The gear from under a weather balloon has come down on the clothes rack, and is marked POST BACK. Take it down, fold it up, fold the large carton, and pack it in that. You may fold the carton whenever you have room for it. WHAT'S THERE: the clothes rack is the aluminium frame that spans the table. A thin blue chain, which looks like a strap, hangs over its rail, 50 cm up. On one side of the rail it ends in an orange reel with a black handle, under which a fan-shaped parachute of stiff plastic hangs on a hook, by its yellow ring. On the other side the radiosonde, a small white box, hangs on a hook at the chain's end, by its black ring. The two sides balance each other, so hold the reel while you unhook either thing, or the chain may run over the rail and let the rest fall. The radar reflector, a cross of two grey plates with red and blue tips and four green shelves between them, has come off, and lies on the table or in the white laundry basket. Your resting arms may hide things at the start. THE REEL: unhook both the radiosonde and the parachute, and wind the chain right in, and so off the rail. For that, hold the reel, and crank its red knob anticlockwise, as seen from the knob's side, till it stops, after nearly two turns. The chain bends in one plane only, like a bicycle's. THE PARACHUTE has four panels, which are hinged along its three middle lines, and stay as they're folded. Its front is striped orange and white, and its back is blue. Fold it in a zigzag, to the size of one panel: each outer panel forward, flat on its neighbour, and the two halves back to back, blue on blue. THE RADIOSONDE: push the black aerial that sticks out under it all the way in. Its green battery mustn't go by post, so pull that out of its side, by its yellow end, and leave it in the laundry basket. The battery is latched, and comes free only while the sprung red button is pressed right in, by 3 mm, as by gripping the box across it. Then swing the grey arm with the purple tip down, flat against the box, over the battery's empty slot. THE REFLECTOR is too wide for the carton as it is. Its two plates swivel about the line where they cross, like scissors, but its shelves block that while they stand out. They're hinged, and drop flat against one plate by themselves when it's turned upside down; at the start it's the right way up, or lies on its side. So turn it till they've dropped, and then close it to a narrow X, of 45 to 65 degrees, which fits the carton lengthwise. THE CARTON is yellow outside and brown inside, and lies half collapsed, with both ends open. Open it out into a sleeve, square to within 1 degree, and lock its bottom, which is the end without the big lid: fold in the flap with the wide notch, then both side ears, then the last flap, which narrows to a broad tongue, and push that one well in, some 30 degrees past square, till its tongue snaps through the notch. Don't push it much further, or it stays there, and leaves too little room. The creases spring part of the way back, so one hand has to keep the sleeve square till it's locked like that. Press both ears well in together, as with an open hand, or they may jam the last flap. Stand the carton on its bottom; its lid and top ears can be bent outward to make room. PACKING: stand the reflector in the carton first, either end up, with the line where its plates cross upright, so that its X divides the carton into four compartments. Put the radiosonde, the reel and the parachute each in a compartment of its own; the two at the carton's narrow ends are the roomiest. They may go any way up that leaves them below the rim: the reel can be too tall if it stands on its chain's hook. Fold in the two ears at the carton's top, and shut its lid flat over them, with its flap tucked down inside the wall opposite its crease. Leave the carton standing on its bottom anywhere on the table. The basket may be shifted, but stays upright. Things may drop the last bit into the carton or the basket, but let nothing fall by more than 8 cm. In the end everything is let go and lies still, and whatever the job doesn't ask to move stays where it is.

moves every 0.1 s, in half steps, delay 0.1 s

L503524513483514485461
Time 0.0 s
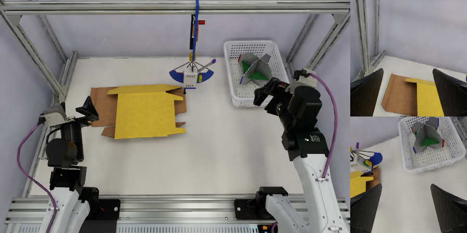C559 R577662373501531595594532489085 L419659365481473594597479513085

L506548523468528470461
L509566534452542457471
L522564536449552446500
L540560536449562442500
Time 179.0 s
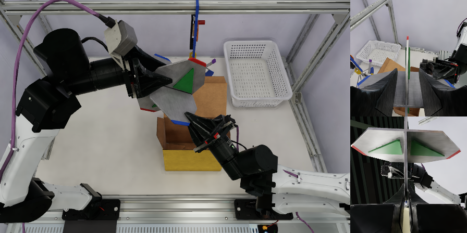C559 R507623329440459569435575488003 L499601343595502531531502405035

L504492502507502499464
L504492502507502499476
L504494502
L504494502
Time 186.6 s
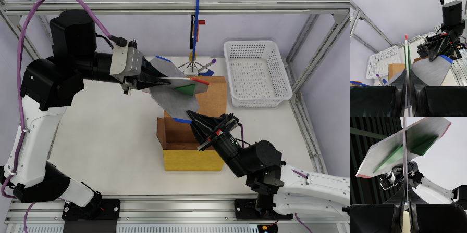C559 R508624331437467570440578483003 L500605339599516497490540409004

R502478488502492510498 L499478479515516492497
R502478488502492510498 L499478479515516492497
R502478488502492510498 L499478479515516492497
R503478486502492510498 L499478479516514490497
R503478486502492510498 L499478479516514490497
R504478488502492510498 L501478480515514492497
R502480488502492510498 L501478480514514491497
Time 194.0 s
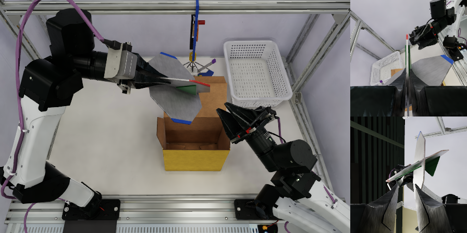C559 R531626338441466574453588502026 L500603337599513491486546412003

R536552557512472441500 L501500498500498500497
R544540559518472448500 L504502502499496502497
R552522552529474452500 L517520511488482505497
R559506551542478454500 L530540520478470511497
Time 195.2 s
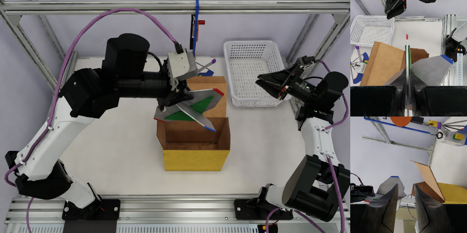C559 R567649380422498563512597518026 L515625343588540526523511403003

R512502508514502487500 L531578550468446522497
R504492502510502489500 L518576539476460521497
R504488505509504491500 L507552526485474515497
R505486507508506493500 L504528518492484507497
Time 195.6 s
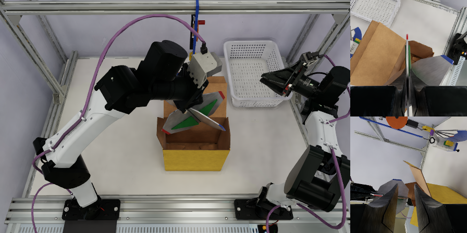C559 R569651381421500561518596523026 L520638349574556537544501410003

R507484508507506495500 L505506512497492501497
R507482508507506495500 L507496508
R507482508507506495500 L508496506
R507482508507506495500 L510498507
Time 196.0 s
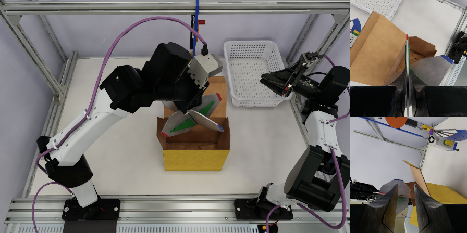C559 R569652381421500561518596523026 L520640350571559538548499412003

R507484508507508495500 L510498507
R507484508507508495500 L510498507
R507484508507508495500 L510498507
R507484508506508497500 L510498507
R507484508506508497500 L510498507
R507484508506508497500 L510498507
R507484508506508497500 L510498507
R507484508506508497500 L510498507
R505484507506506497500 L510498507
R505484507506506497500 L508496506
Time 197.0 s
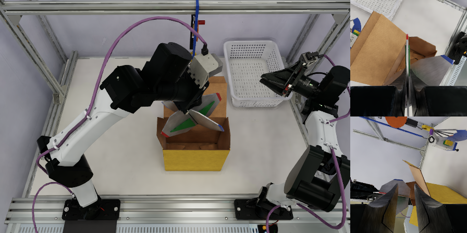C559 R569651381421500561518595524026 L520640350571559539549499413003

R504486505506504497500 L509496505
R504490505505504496500 L509496505
R503492504504504497500 L509496505
R503492504504504497500 L509496505
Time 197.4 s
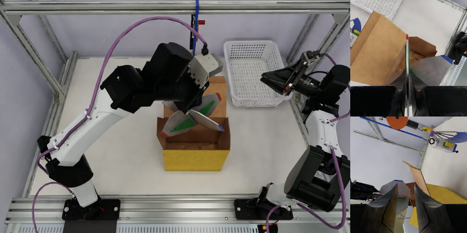C559 R570650382421500561519595525026 L520640350571559539549499413003

R504494502 L509496505
R504494502 L509496505
R504494502 L509496505
R504494502 L509496505
R504496502 L506496505
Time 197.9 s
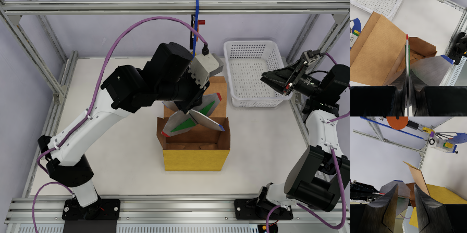C559 R570650382421500561519595525026 L520640350571559539549499413003

R504494502 L504494505
R502496501 L504494502
R502496501 L504494502
R502496501 L503496504
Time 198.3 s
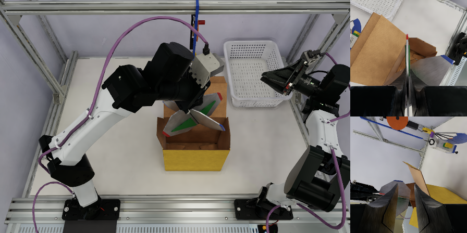C559 R570650382421500562520595525026 L521640350571559539549499413003

R502496501 L503496504
R502496501 L509516505498498504497
R502496501 L516536504494498511497
L521556507491498518497
L521570507488500523497
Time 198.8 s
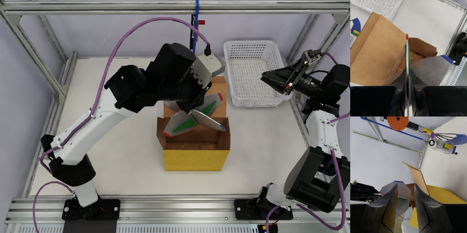C559 R570650382422500562520594526026 L522642351570560539549499413003

L511572506487500525497
L501564503487500525497
L495550497489500521497
L491530495493500514497
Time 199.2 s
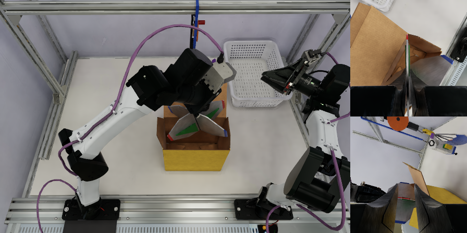C559 R570650382422500563520594526026 L526652352563569535549500413003

L489530494494500512497
L488528494494500512497
L491530495493500514497
L491536495492500516497
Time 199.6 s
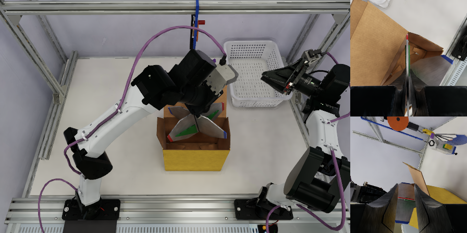C559 R570649382422500563520594526026 L526655352561572534549500413003

L493538496492500516497
L491534495493500514497
L489526494494500512497
L489518494495500509497
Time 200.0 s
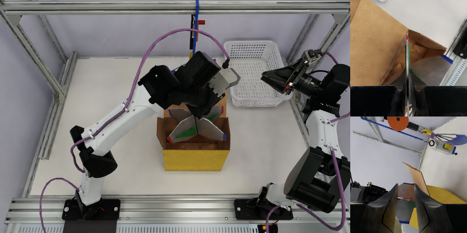C559 R570649382422500563520594526026 L527659353557575532549500413003

L488514494496500507497
L488510494496500507497
L488510494496500507497
L488510494496500507497
L488510494496500507497
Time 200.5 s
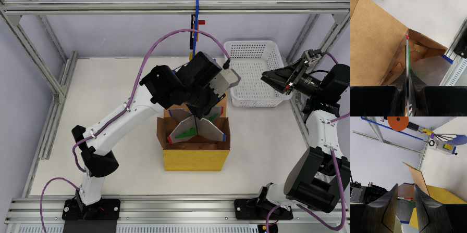C559 R570649382422500563520594526026 L527659353557576532549500413003

L488512494496500507497
L489510494496500507497
L491510495
L493508496
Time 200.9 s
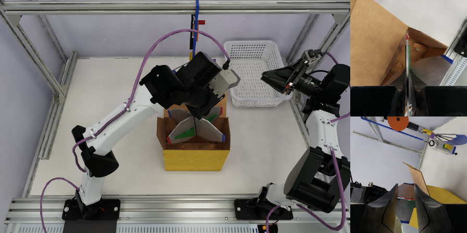C559 R570649382422500563520594526026 L526660353556577531549500413003

L493508496
L493508496
L493508496
L491508495
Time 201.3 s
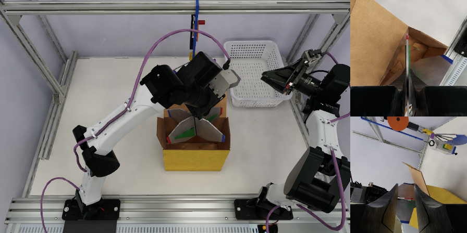C559 R570649382422500563520594526026 L526660353555577531549500413003

L491508495
L491508495
L491508495
L491508495
L491508495
L493508496
L495506497
L496504498
L496504498
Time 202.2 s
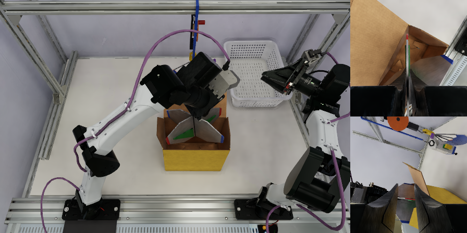C559 R570649382422500563520594526026 L526660352554578531549500413003

hold
hold
hold
hold
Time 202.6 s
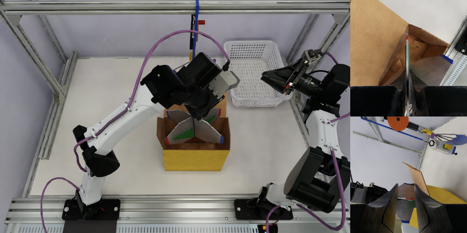C559 R570649382422500563520594526026 L526661352554579530549500413003

hold
L500496500
L500494500
L500494500
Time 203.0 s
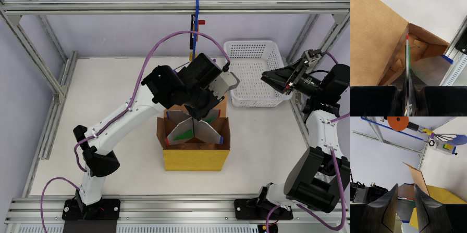C559 R570649382422500563520594526026 L525662352553579530549500413003

L504518502499500502497
L504540505496500507497
L505560507493500510497
L509558509495500509497
L514558512497500505497
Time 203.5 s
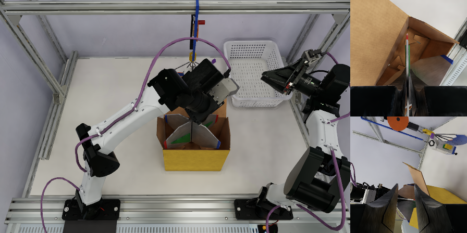C559 R570649382422500563520594526026 L525670352548584527549500413003

L515560510497500505497
L515562510
L513560509
L512558508504500493497
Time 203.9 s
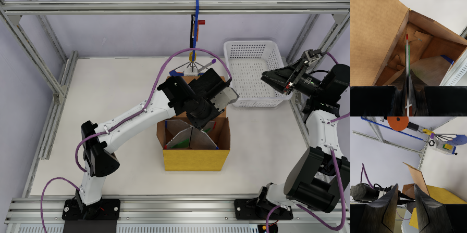C559 R570649382422500563520594526026 L525682352542588524549500413003

L509542505507500486497
L512502508510500480497
L514488507514500478497
L518486509514500478497
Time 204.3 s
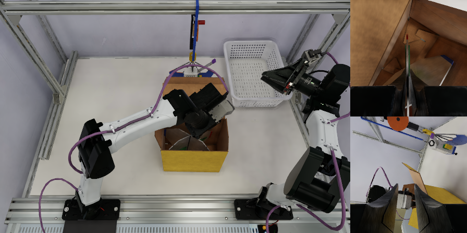C559 R570649382422500563520594526026 L524694351540589523550500413003

L512492506510500480497
L509496505508500484497
L512494506508500484497
L512492504508500484497
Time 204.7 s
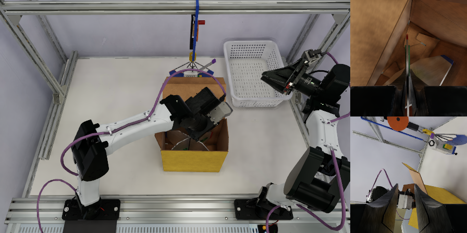C559 R570649382422500563521594526026 L524698351544586525550500413003

L512484504508500484497
L512482504508500484497
L512480504508500484497
L510484503507500486497
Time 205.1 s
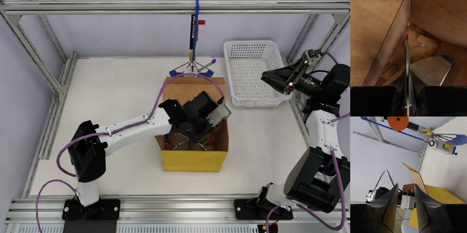C559 R570649382422500563521594526026 L524701351546585526550500413003

L508488502507500486497
L510484503506500488497
L508484502506500489497
L506482501504500493497
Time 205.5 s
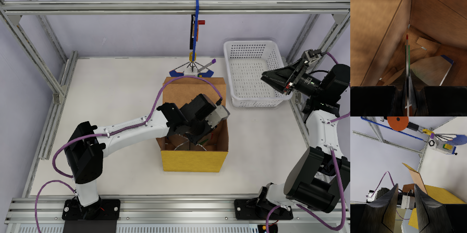C559 R570649382422500563521594526026 L525702351549583528550500413003

L504482500504500493497
L504480500504500493497
L504480500504500493497
L503480499503500495497
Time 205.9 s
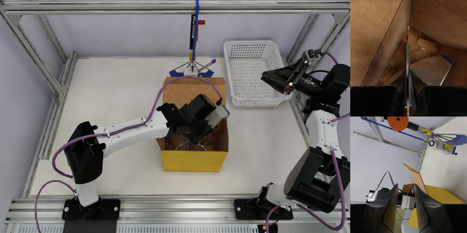C559 R570649382422500563521594526026 L525702352550582528550500413003

L503480499503500495497
L503480499503500495497
L503480499503500495497
L503480499503500495497
L503480499503500495497
L502480501
L502484501
L501490503
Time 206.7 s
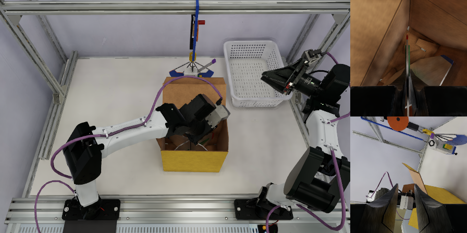C559 R570649382422500563521594526026 L525700351551581529549500413003

L501496503
hold
hold
L501498503501500498517
L501498503501500498517
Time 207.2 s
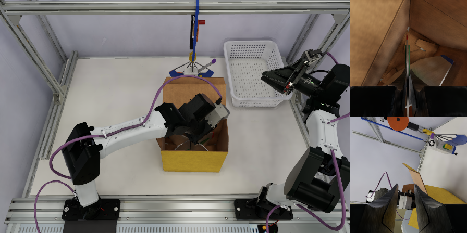C559 R570649382422500563521594526026 L525700351551581529549500413004

L502498501501500498515
hold
L499508502
L497510501
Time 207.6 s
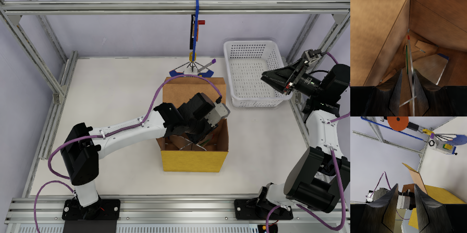C559 R570649382422500563521594526026 L526698352553580530549500413019

L497510501
L498510499
L498510499
L497510501
L497510501
L497510501
L498510499
L498510499
L498510499
L497508501
L497510501
L498510499
L498510499
L498508499
L497508501
L498508499
L498508499
L498508499
L498508499
L498508499
L498508499
L498508499
L498508499
L498508499
L498508499
L498506499
L500490500
L500476500
L500456500
L501436503
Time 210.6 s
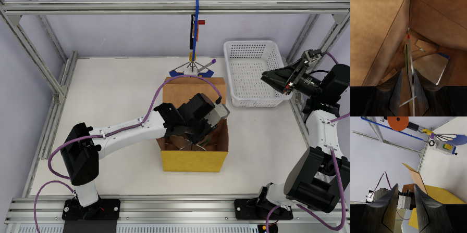C559 R570649382422500563521594526026 L525698351552580529549500413019

L501410503503500495500
L495400497503500495500
L488388492503500495500
L483372489504500493500
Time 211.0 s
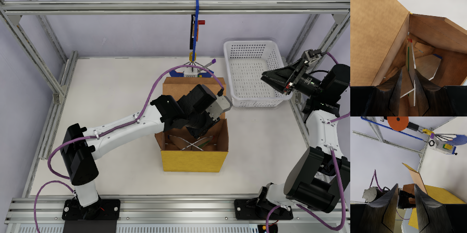C559 R570649382422500563521594526026 L526687352554578531549500413019

L481362488506500489500
L478362486506500489500
L479406484
L482446486
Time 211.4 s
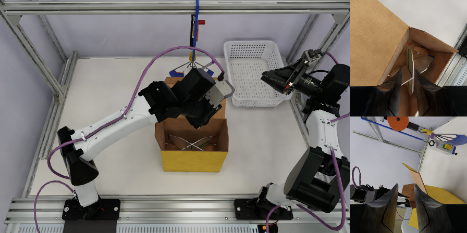C559 R570649382422500563521594526026 L526667352560573534549500413019

L485488490
L487500491495500506500
L493494496
L497492496
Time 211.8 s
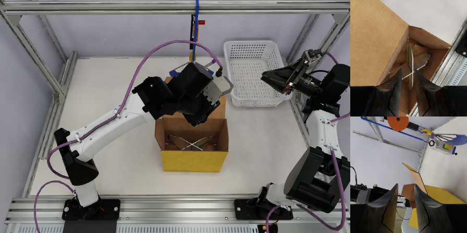C559 R570649382422500563521594526026 L524664351559574533549500413019

L501488498
L503488499
L503488499
L504488500
L504488500
L504488500
L504488500
L504488500
L504488500
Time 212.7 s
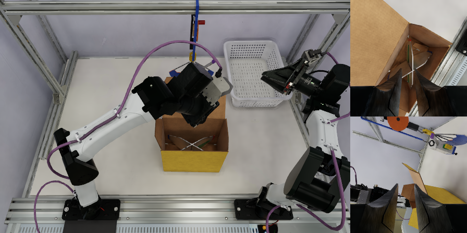C559 R570649382422500563521594526026 L523664350558575533549500413019

L504490500
L504494500
L504496500
L504496500
